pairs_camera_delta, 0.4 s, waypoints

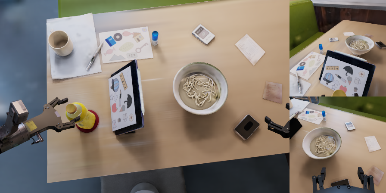R 389 52 704, -41 -53 74, 87 -48 13, 71. L -234 43 758, 71 -37 59, 59 78 -22, 65. Camera 965, 0 -27 -96

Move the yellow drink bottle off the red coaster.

L: position x=+5 y=-3 z=+5 rotation rx=+0.0 ry=-0.1 rz=-0.3 grip=-41
